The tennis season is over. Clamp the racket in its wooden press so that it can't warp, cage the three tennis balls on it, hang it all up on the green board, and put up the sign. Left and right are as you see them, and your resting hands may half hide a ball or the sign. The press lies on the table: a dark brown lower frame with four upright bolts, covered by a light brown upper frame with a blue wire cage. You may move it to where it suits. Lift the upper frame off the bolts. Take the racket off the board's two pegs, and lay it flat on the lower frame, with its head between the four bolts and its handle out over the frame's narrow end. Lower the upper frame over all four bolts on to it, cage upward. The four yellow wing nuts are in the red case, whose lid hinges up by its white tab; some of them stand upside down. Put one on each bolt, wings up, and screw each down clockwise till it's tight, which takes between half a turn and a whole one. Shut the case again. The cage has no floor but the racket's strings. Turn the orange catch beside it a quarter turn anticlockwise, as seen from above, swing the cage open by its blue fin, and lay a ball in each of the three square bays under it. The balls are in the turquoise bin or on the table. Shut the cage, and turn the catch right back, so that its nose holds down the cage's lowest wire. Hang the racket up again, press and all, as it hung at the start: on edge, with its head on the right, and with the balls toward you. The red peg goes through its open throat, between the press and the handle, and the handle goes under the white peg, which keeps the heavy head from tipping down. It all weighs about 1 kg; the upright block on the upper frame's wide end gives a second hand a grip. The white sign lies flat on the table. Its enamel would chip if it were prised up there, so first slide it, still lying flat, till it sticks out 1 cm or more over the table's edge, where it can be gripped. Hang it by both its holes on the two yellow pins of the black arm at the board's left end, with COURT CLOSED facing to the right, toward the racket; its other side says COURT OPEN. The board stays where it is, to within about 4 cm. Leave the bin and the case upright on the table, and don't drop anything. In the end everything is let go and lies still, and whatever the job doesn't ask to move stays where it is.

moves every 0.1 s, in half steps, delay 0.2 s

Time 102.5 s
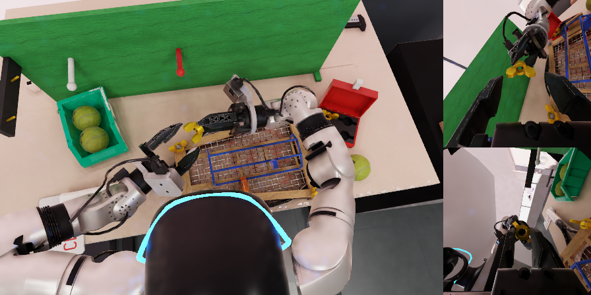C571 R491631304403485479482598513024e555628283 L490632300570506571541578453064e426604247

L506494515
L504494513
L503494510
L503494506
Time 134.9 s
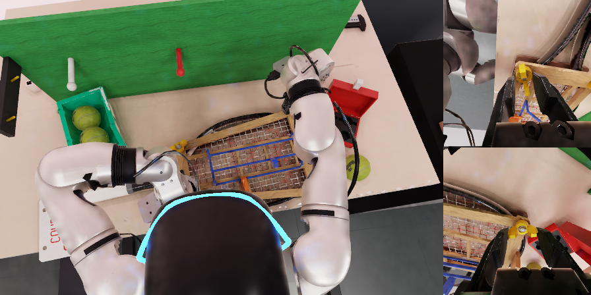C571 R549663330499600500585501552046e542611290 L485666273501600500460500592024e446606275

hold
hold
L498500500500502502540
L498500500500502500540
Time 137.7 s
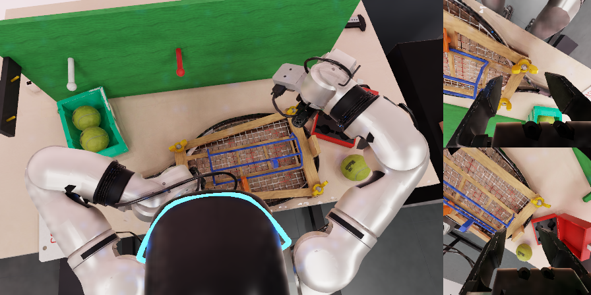C571 R547644312495600498552504585050e566594278 L484658273499600498436498423064e444601273

R466490453501466508500 L429494554503484508500
R471488472503476508500 L456502533
R465490471503476508500 L456502533499502506500
R460492467503474508500 L447498540501500508500
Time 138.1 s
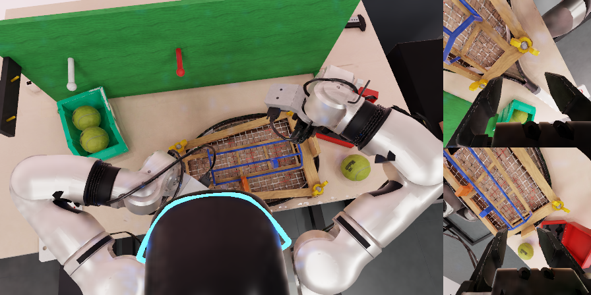C571 R544644304493600495536507593048e569592274 L474657279496600499449497414064e439600269

R457494456505470511500 L431496552503496510500
R466494469503478508500 L453498534501500506500
R462500467503478508492 L451498534501500506500
R454506464503474506492 L441494539501498508500e491486479
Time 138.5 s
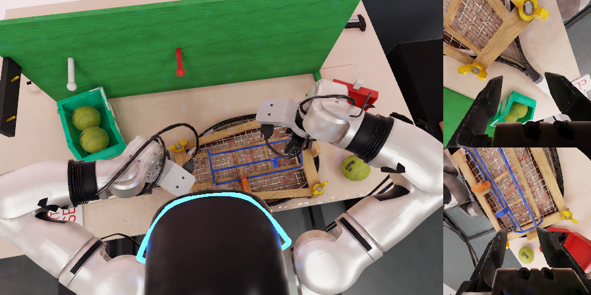C571 R540644298491599495524507597048e570592273 L466656285492600499451495413064e435598264

R445510453503468508500 L427492549501494510500e490486481
R460504467503478506500 L447496534501496508500
R458508468503480506500e489498511 L446500531499496508500
R452516466505476507500e481500520 L437496536501496508500
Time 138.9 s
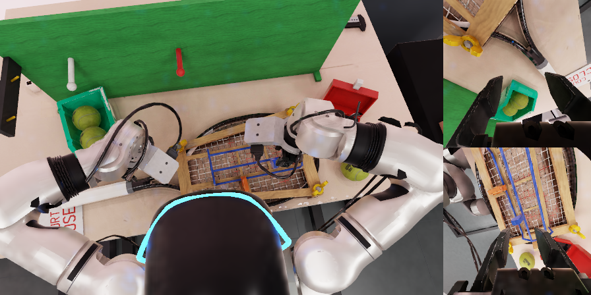C571 R533646291489599495508506599040e569594275 L456655292488599498453493412064e433597261

R443524455503470506500 L422492547501492510500
R458518464499480506500 L442496531501494508500
R455516470501480504500 L442498531501494510500
R451520472504478502500 L437502534500492514500
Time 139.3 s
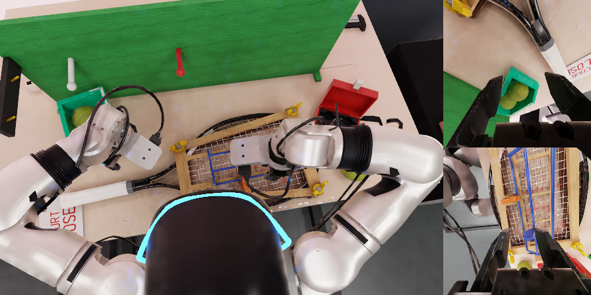C571 R526650285489599496494504600040e565595279 L446654298485599498456492410064e433597261

R444526463502474502500e450496532 L426502541500490516500e513498522
R461518475502482502500e464484518 L444500531500492512500e514496518
R478510485500494504500 L450504526500492512500
R489506491 L457508523499492510500
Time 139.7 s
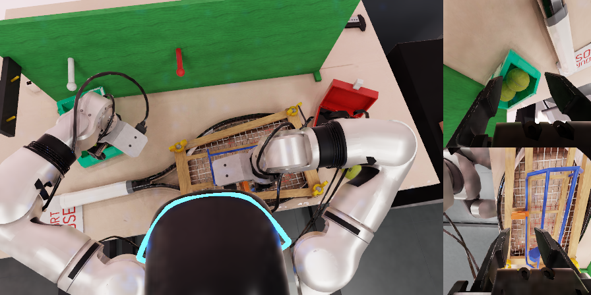C571 R519654281490599498480500598040e560595283 L437654304478598498460489409064e434598263

R491500493 L461510523499492512500
R493498495 L463506520499492510500
R492496497 L468504516501494510500
R492496497e497484496 L470502512501494508500
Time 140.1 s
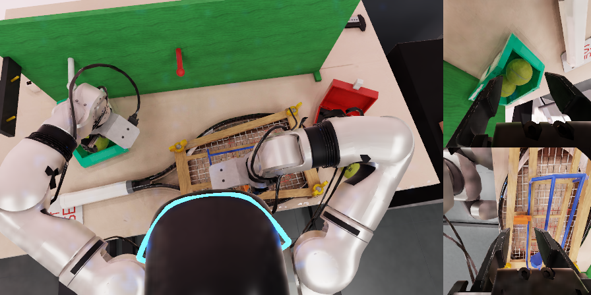C571 R519655280490599497481501598040e558593283 L432656308474596495465486407064e437599266

R492496499e497482496 L474504511501496508500
L477504509499496508500
R500504496 L477502509499496508500e512498514
L477502509499496508500e514498514
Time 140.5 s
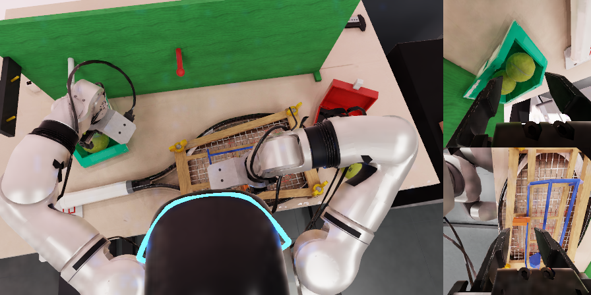C571 R518654280488599497480501598040e558592283 L429657310472596495467485407064e438600268

L481500506501496506500
L486498502
L490496501
L492494501
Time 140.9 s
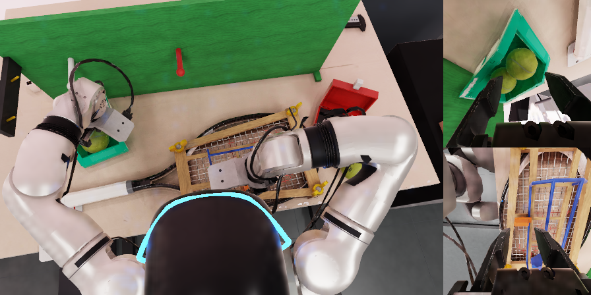C571 R518655280488599496480501598040e558592283 L427658311469595494468484407064e440600270

L492494501
L492494501
L494496501
L496496501
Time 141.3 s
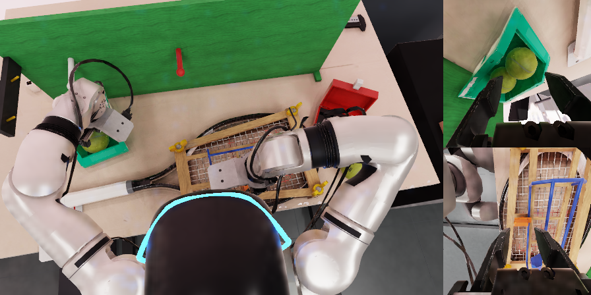C571 R518654280488599497480501598040e558592283 L427658311468595494468484406064e440600270

L498498502
hold
hold
hold
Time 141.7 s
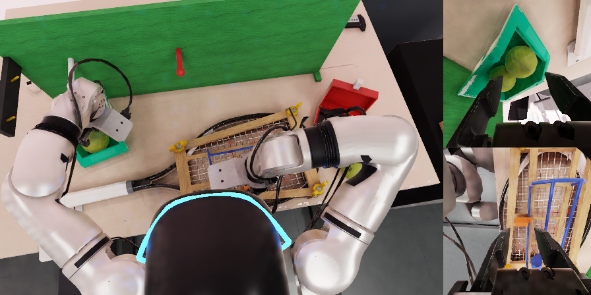C571 R518654280488599497480501598040e557592283 L426658311468595495469484406064e440600270

R500514500501500494500 L490518501500500500507
R498530498503500488500 L482536502500500498507
R500542498504502482500 L480548499
R502544496502504480500 L482548498
R502532498502504486500 L484546498
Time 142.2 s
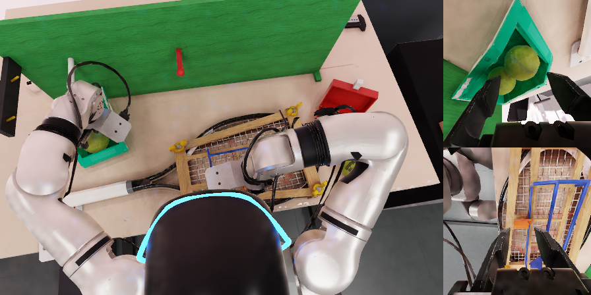C571 R517658280494600499479500598040e554593285 L424662311469595495469485406071e440603271

R504520499501504492500 L484546498
R504510499e492490499 L488532499
R502506496e494488497 L490520497
R502502498498500500479 L495510495
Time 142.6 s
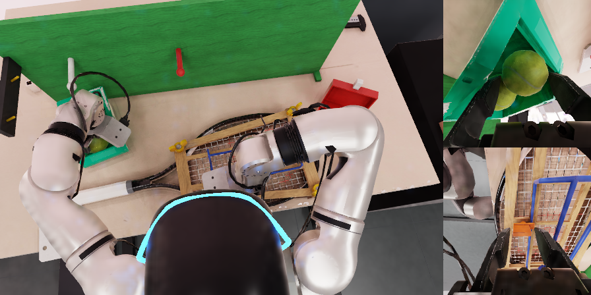C571 R518663280500600501480499598040e549594287 L422670311469595495469485406071e441607272

R502502496496500500479 L499508496
R500500498498500500489 L499506496
R500500498500500500492 L499506496
R502500498500500500492 L499506494
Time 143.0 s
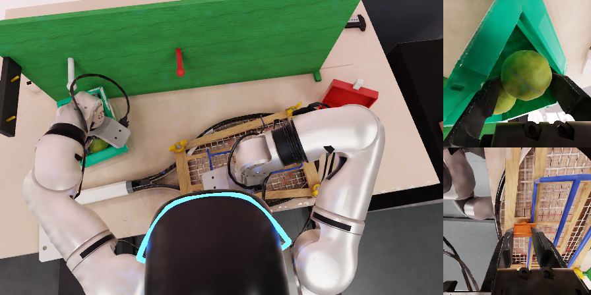C571 R518663280500600500480500598028e548593287 L422670311469595496469486406071e441608272

R500500500500500500492 L499506494
R500500500500476500490 L500504496500500500478
R502500500500454498490 L498502498500498502478
R502500500500442498490 L498500498500500500487
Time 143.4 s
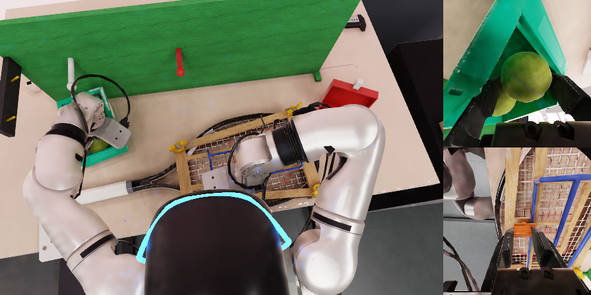C571 R518663280500600500474500597028e548593287 L422671311469595495469485406061e441608272

R502500500502444498490 L500500500500500500491
R502500500502446500490 L500500500500500500491
R504500500502446500490 L500500500500500500491
R502500502502446500490
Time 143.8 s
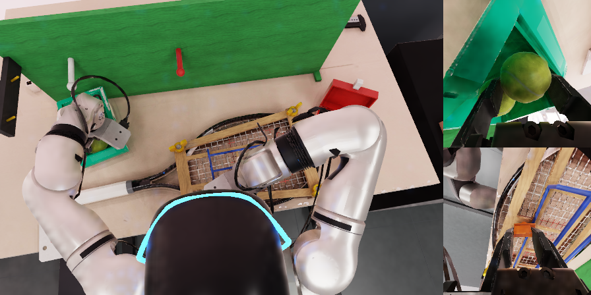C571 R518663280500600499444501583028e550593286 L421671311469595495469485406059e441608272

R502500502502446500490
R500500504502446500490 L502488498
R500500504502444500490 L504476499
R500500504502448500490 L510464497500500502490
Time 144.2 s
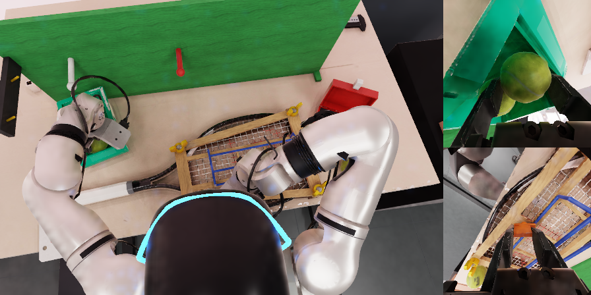C571 R519663280500600499424501565028e551590285 L421671310469595495469485406059e440607271

R501500504502450500490 L516458500
R501500504502450500490 L523454497
R500500504502446500490 L527454497500498502490
R500500504502444500490 L531452496
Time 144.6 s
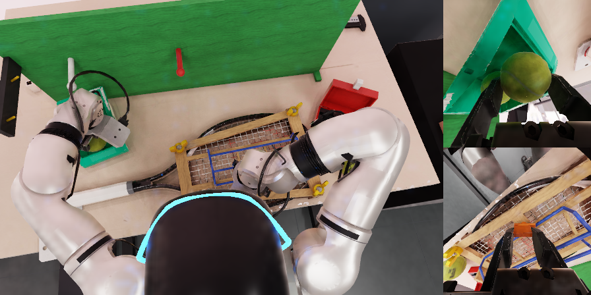C571 R519663280500600499408501539028e553588283 L423664310468595495469484406059e439603270

R500500504502444500490 L537454495
R501500504502444500490 L529468496
R501500504502444500490 L520486501
R501500504502444500490 L510496503
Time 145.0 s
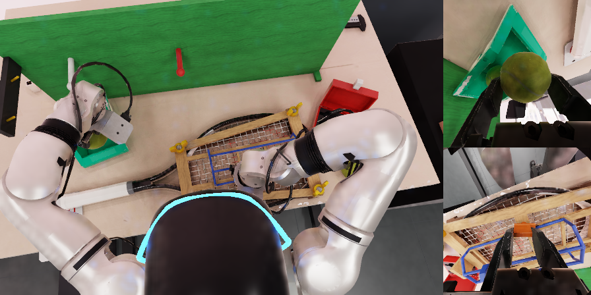C571 R519663281501600499400501508028e554587282 L427656309466594494471483406059e439599269

R499500506502446500490 L507494505
R500500504502464500490e506508501 L507496505
R500500504502482498490e504508502 L507496505
R498500504504494500514 L507496505
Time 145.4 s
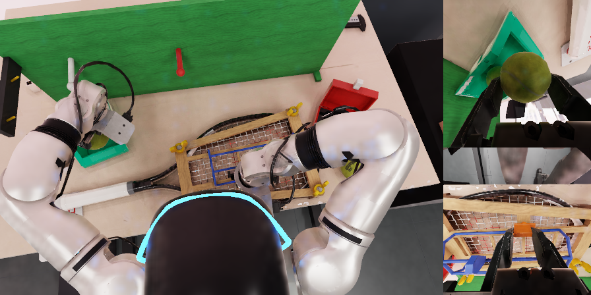C571 R519663281501600499402500479028e554587282 L428656308466594493471483406059e439598268

R498500504504496500512 L505496505
R498500502502498500508 L502498502
hold
hold
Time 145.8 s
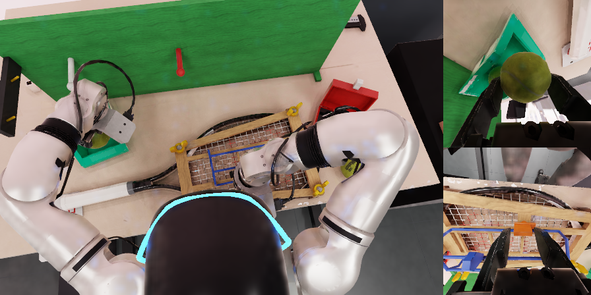C571 R519663282501600501403501476039e555587282 L429656309467594494471484406059e439598268

hold
R506478499500504500500
R512456500502510500500
R533454496504510502491 Le507490505
R546468490502506502491 Le507490505
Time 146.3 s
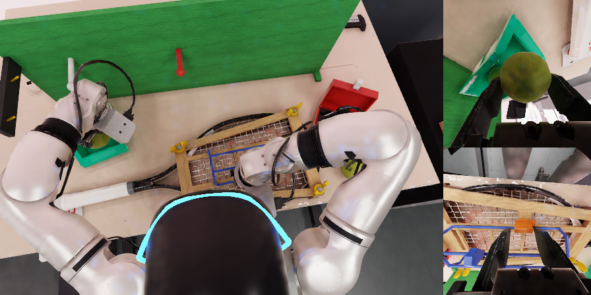C571 R520659283500600504402501478039e557586280 L429656309467594494470484406059e439597268

R546484490500502500495 L498502498
R541494493502498496493 L497506496
R537498497502498496493
R532500498
